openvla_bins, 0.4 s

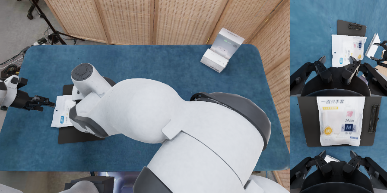R -199 47 816, -2 38 93, -8 -92 37, 85. L -470 52 809, 48 32 82, 88 -24 -42, 85. Camera 837, 0 -38 -93

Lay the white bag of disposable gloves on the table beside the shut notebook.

128 128 128 128 128 128 254 128 127 128 128 128 129 254
